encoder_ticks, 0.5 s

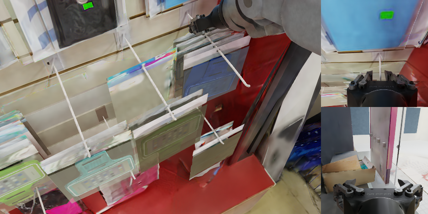R joints -105 58 71 134 43 -33 -23, 420 -340 693, 93 26 -27, 27 -96 -1, 102. L joints 150 37 -63 -32 -138 29 0, 683 751 571, 57 33 -75, 50 -86 0, 31. Camera 123 793 1071, 55 5 -83, 7 -100 -1
851,2711,2860,3569,2534,1671,1789,102,3753,2465,1335,1682,480,2381,2046,31

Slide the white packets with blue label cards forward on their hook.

851,2711,2860,3569,2534,1671,1789,102,3575,2348,1368,1426,532,2379,1918,30
